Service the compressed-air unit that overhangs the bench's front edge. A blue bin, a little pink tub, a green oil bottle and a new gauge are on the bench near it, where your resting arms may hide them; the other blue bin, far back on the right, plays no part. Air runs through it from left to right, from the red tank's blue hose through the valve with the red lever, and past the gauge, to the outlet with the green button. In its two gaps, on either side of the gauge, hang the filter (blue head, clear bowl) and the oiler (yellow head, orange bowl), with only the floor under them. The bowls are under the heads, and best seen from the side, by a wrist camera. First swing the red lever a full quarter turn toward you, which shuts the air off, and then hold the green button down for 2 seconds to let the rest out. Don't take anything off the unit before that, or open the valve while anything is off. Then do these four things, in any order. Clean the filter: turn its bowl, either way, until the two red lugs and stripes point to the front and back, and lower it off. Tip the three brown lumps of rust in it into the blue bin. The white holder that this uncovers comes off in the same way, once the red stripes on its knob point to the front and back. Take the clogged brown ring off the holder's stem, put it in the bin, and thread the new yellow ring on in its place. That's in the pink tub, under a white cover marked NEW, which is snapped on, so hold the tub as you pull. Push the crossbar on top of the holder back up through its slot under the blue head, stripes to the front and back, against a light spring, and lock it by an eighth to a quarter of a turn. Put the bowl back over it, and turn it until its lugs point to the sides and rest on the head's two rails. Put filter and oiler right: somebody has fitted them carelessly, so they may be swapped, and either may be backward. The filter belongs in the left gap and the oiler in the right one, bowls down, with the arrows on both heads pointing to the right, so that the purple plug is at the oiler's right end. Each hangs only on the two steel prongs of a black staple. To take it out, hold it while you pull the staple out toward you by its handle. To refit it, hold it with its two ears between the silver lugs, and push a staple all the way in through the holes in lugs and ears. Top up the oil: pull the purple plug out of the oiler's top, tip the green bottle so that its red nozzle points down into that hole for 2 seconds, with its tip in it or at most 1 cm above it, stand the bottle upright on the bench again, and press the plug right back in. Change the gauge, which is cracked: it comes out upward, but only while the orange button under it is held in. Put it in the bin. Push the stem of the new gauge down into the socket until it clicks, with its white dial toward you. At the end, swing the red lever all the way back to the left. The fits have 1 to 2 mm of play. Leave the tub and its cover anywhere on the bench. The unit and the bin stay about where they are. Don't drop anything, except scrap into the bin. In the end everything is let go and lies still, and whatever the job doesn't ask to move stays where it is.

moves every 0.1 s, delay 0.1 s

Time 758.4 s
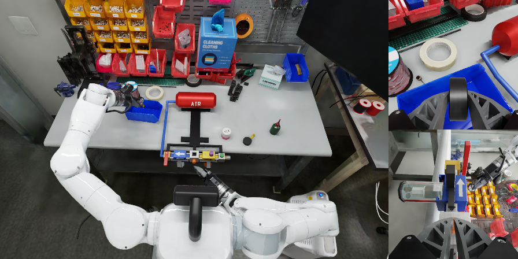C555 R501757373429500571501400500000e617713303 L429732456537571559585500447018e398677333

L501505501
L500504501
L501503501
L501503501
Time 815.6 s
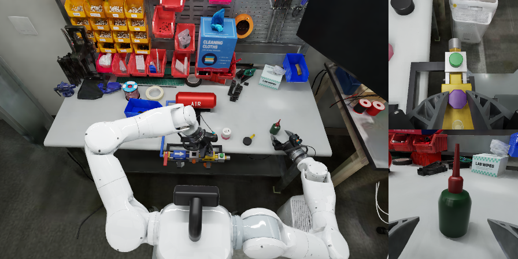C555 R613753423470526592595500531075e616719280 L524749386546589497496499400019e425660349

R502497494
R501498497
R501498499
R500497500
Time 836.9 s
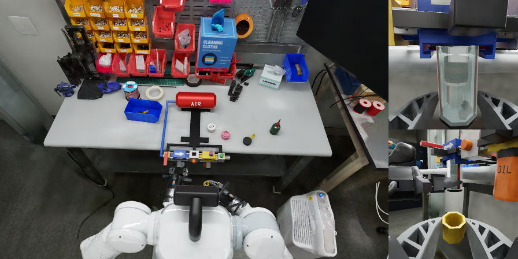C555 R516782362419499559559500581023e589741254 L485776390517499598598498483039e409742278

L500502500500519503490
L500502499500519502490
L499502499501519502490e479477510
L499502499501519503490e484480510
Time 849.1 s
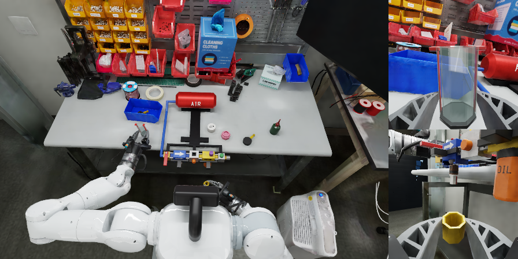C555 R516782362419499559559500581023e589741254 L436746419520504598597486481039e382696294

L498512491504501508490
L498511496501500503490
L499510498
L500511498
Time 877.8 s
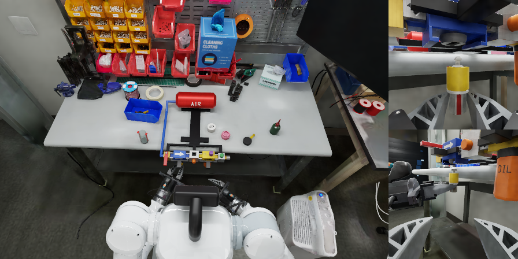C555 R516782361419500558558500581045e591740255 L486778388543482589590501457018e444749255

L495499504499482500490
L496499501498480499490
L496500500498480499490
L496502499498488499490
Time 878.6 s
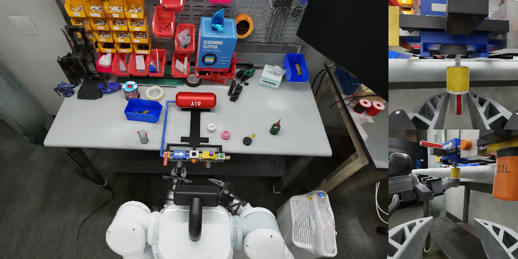C555 R516782362419500559559500581045e591740255 L485775390514482597599500486018e465746250

L495507500
L498505500
L499503500
L499502500
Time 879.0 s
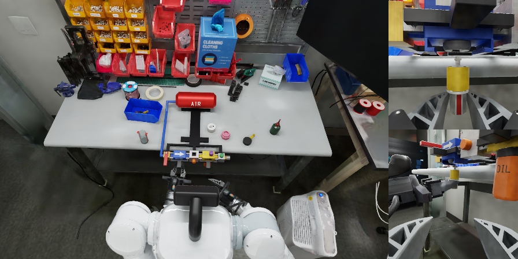C555 R516782362419500559559500581045e591740255 L484776390513483598599501487018e466746249

hold
hold
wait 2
L500498499
L499496499
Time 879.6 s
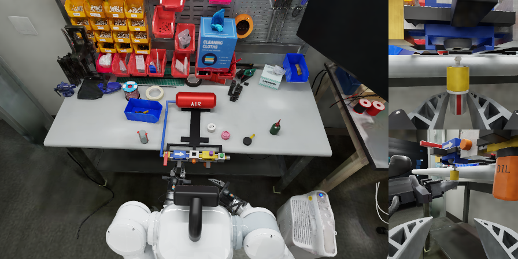C555 R516782362419500559559500581045e591740255 L484776390513484598599501487018e466746249

L499493499
L500491500e489500496
L501491500e487500496
L501491499
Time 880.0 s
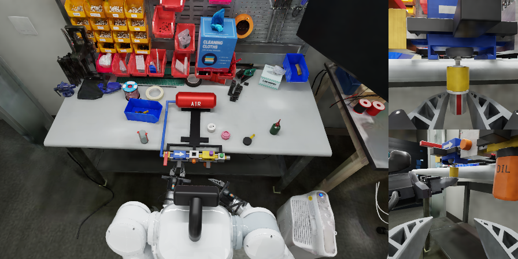C555 R516782362419500559559500581045e591740255 L483774390513484598599501487018e464745248

L500494499
L500497500
hold
L500498500
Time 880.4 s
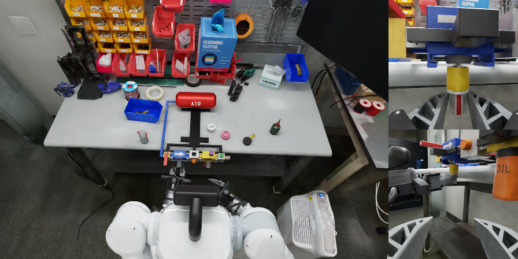C555 R516782362419500559559500581045e591740255 L484772390513484598599501487018e461745247

L501498500
L501498501
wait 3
L501499500501508500490
L502498500500517500490
L500499500500520502490
L500498499501521502490
L500500500501521502490
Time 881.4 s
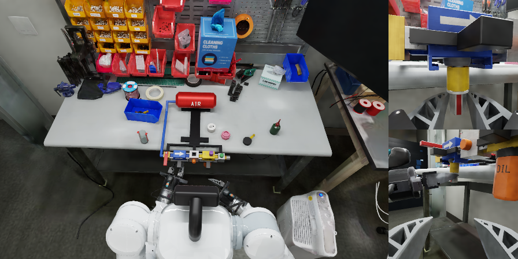C555 R516782362419500559559500581045e591740255 L485772389531484594595499469018e450747249

L499501500501520503490
L499501501501520502490
L500501501501520502490
L499501501501520502490
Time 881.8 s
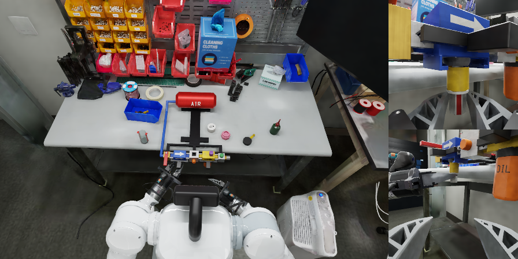C555 R516782362419500559559500581045e591740255 L486772388560483578579499439018e430748260

L500501501501520502490
L499501501501520502490
L499500501501520501490
L499500502501520501490
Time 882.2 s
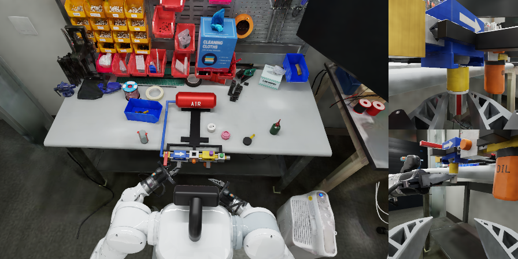C555 R516782362419500559559500581045e591740255 L486772387580483557558500419018e419749276

L499500502501520502490
L500500502501519502490
L500499502500519501490
L500499503500511500490e496494535
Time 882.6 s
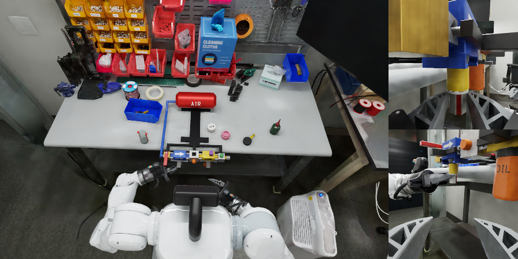C555 R516782362419500559559500581045e591740255 L487772387593483532533500405018e416748293

L500499504501503500490e495495514
L499501501
hold
hold
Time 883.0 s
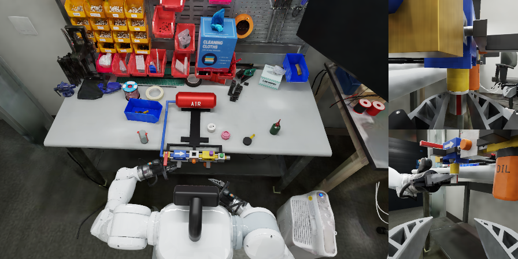C555 R516782362419500559559500581045e591740254 L487772387595483526526501404018e416747301

hold
R487491501500502500500 L499500500500500500527
R475482503500503500500 L499500500500500500527
R471477501501503502500 L499500500500500500521
R471478500501503501460 Le492494503
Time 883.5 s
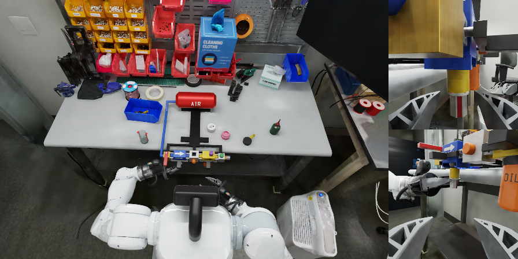C555 R511778363421501562562500579045e588740252 L487772387595483526526501404041e415747301

R469479500500504501460 Le490493503
R470477500500503501469 L499502501
R470478500500503501488 L497501500500494500500
R470477501500504501500 L497502497500489499500
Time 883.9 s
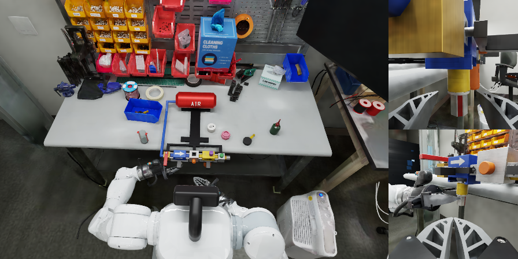C555 R500771364425501566566500575000e582741248 L486772388595483528528501404044e413745300

R470477500500503502500 L496506490499489499500
R470477500500503501500 L496507489499489499500
R470477501500504501500 L496506490499488499500
R471477501501503502500 L498506490499489499500e492493473
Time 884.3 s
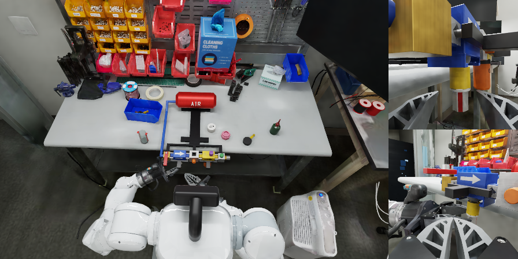C555 R488763366429501570570500571000e575743246 L484772387588482544545502411044e411745289

R483487500 L497506489499486498500e496493469
R493494500 L496506488499484498500
R498499500 L496507486499483497500
R498499500 L496506487499482497500
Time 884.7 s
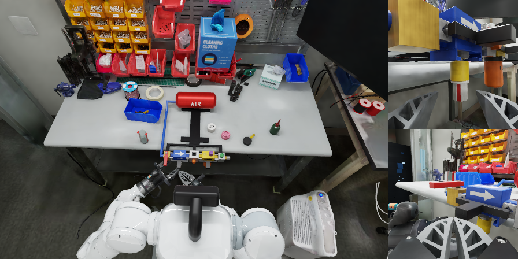C555 R483758366430500572572500570000e571744245 L481774386576481562564503423044e411743276

L489502485498485497500
L482496483499489498500
L476493486499493499526e500488475
L475491487498497499526e496487481
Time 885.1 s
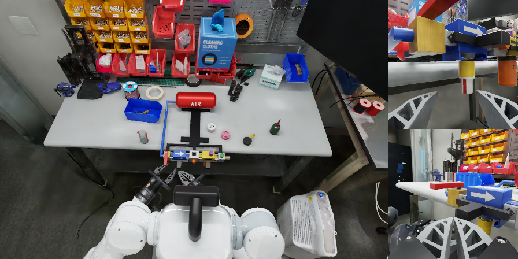C555 R483758366430499571571500570000e571744245 L473774382562481576578503437050e413741263

L473489491498497499514
L473489494498497500500
L473488499498497500500
L474487502498496499500
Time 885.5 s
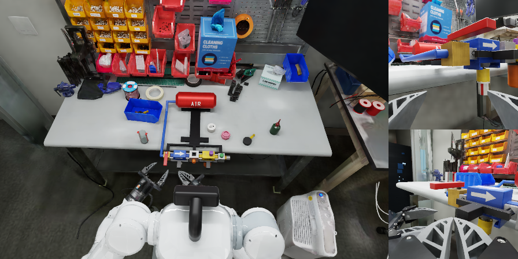C555 R482758366430499571571500570000e571744245 L460769380558483580581504441070e411735257

L475487506498495499500e497491493
L476487508498495499500e499493493
L477484511498493498500
L479485514497493499500
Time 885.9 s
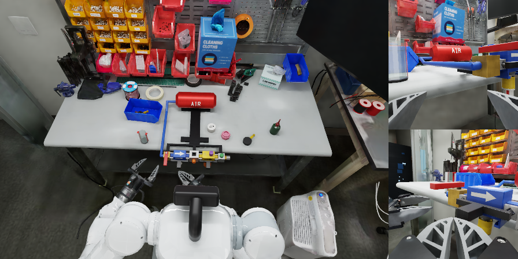C555 R482758366430499571571500570000e571744245 L448764384552487584585504448070e408731254

L481485516497492499500
L482485518496491499500
L494491510498495499500
L497493511498494499500
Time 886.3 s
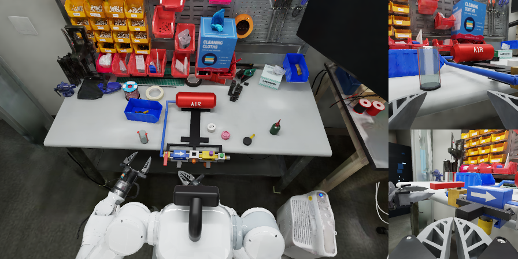C555 R482758366430499571571500570000e571744245 L438759391542492591591503459070e407729252

L494497516496491498500
L496493515497492498500
L501496508498496498500
L503497508500498497500
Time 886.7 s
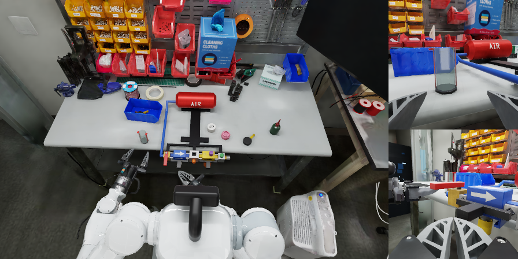C555 R482758366430499571571500570000e571744245 L434758396531497595595504469070e408729251

L501502510499497497500
L502502510499496497500
L504501508499497497500
L506500507499498497500
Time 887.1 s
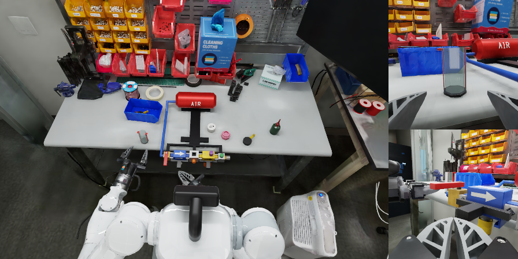C555 R482758366430499571571500570000e571744245 L432757400525499597597503475070e409730253

L505500507499498497500
L505501507499498497500
L505501506500499497500
L507500504
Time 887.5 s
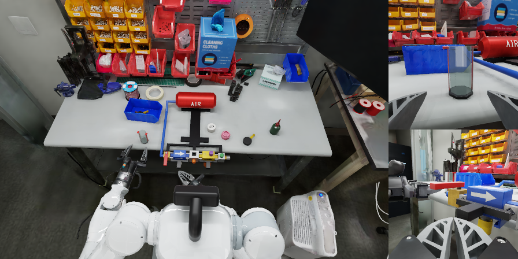C555 R482758366430499571571500570000e571744245 L431758403521500598598503479070e409732254

L507501502
L508502500
L508502500
L507502500
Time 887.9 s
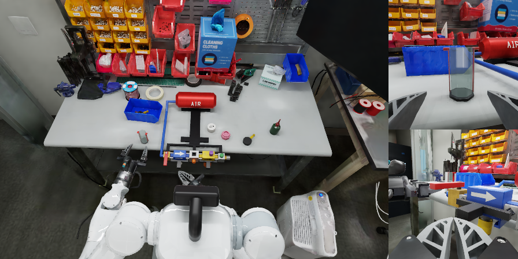C555 R482758366430499571571500570000e571744245 L431758403521499598598502479070e409732254

L504500501
L503500500
hold
hold
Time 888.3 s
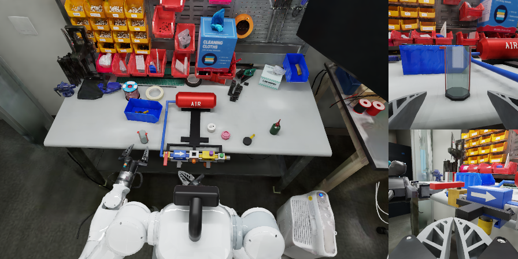C555 R482758366430499571571500570000e571744245 L432758403522499598598501478070e409733255

hold
R501500503 L503500510
R501500506 L504500518
R501501507 L503498520
R501501504 L501498512
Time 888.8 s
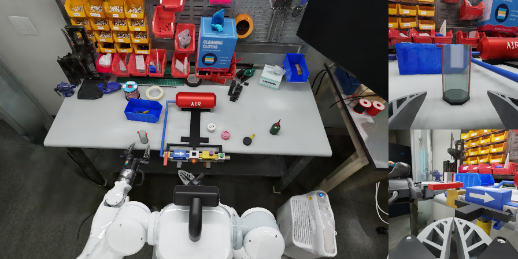C555 R483758367430499571571500570000e570745246 L434758407522500598598500478070e409734258

R500501504 L501499509
R500501504 L501501510
R501500504 L502500510
R501500503 L501499509
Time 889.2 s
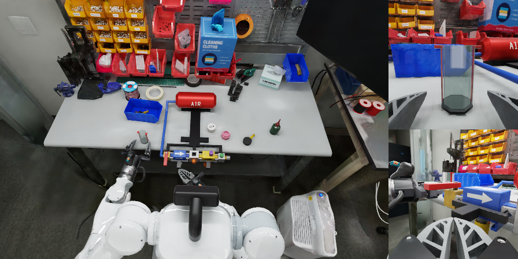C555 R482758369430499572572500570000e570746247 L434758411522499598598500478070e409736262

R501501503 L501499508
R500501503 L501500508
R501501504 L501500507
R501500503 L500500505
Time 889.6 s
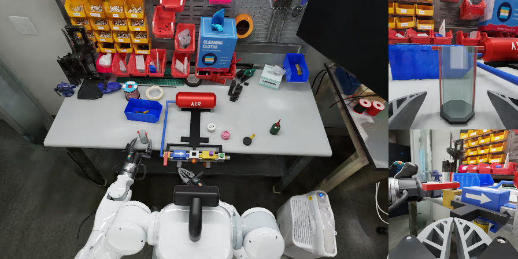C555 R482758370430499571571500570000e570746248 L435758414522499598598500478070e409738264

R501501502 L500500503500499500460
L500501501499499500460
L501501500499500500460
L500500500500500500462
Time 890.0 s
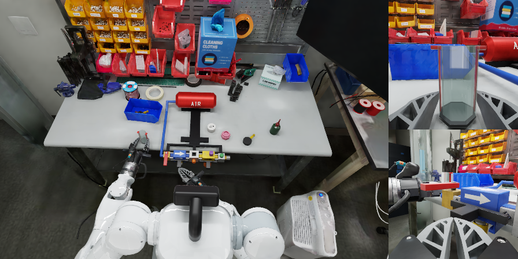C555 R482758370430499571571500570000e570746249 L435758415521500598598500479039e409738265

L500500500500500500462
L500500500500500500462
hold
R511504490 L500495490
R521508480 L500491480
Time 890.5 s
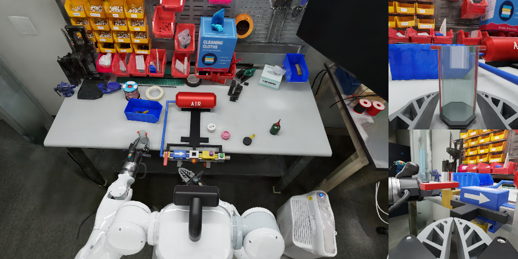C555 R483758370430499571571500570000e571746248 L435758415521500598598500479039e409738264

R526516481499498499500 L500494470
R527519487499497499500 L500500465
R528522494500496499540 L500504462
R528525496500495499540 L501504462499501500490
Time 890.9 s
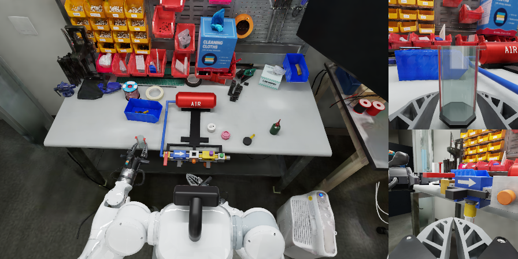C555 R493764364428499569569501572005e578741245 L435754403521499598598500479039e409732255

R529525499500495499534 L506512467499508500490
R528524499500495499515 L511520472499514500490
R528524499500495499500 L512526478499517501490
R528525499500495499500 L515527482500519501490
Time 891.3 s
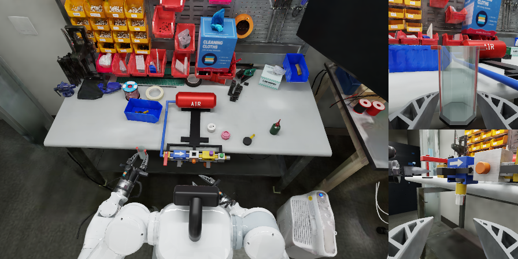C555 R505773363423499564564501577044e585740249 L438759390535498594594500465039e408726249

R529525500501495498500 L518527485500519501490
R529524500500495498500 L518526488500519501490
R517515500 L520524490500519501490
R505506500 L519523493501518501490
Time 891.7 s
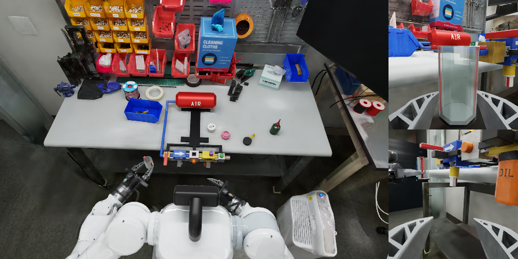C555 R516782362419500559559501581044e590740255 L447771382560499580580500440039e402727258

R499499499 L521521496501519501490
R498499498 L522521499501519501490
R498499498 L522518504502519500490
R499500498 L523517507502518500490
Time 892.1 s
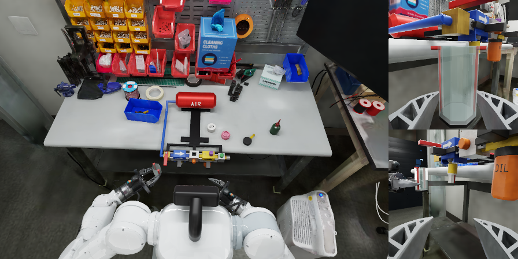C555 R516782362419501559559500581044e591740255 L457782377581500559559500419039e401733272

R499500499 L524515511502518500490
L526514511502518500490
L527512514501518500490
L528511515501518500490e521508565
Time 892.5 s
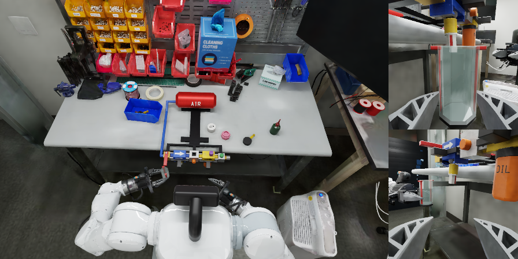C555 R516782362419500559559500581044e591740255 L467791377594501534534500406039e407741292

L528505520501511499490e517502551
L524499522501504500490
L520498517501502500490
L511499508
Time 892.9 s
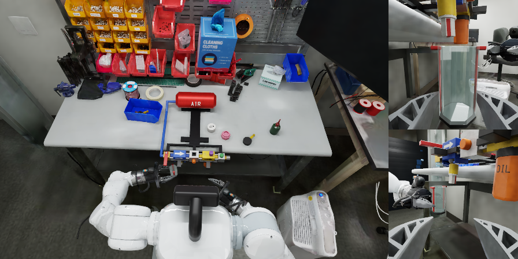C555 R516782362419500559559500581044e591740255 L478794382598501520520500402039e414743309

L510498507
L510500506
L511499506e499496510
L509499506e497494510
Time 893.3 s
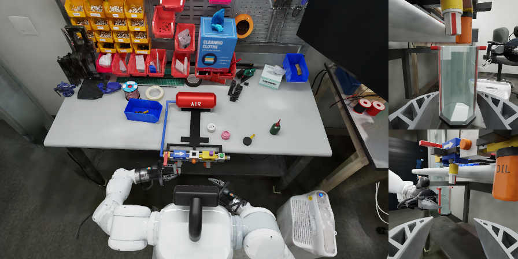C555 R516782362419500559559500581044e591740255 L482794384598500519519500402039e416744311

L504499506
L503498507
L505499505
L507500505
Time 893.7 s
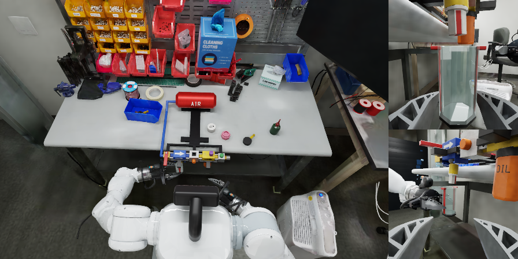C555 R516782362419500559559500581044e591740255 L484794386598500519519500402039e415743313

L505500504
L502500502
Le498497504
Le498497504
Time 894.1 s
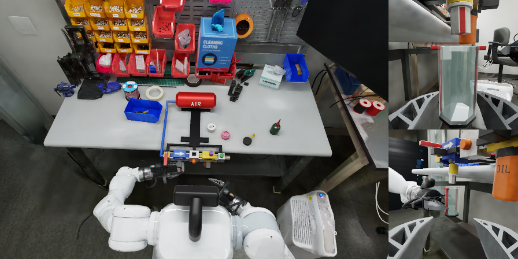C555 R516782362419500559559500581044e591740255 L486794386598500519519500402039e416743314

L499499502
L499498503
hold
hold
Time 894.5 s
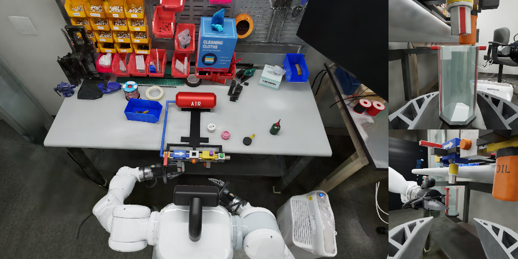C555 R516782362419500559559500581044e591740255 L486793387598500519519500402039e416742315

hold
hold
hold
L501492501
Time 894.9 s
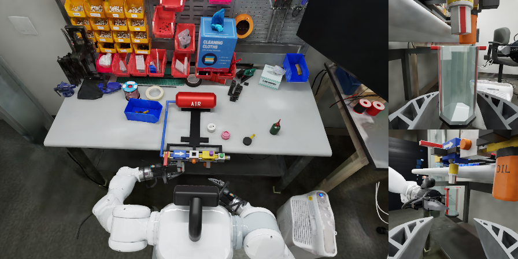C555 R516782362419500559559500581044e591740255 L486794387598500519519500402039e415742314

L502485501500500499490
L500480499
L498476499
L497475499
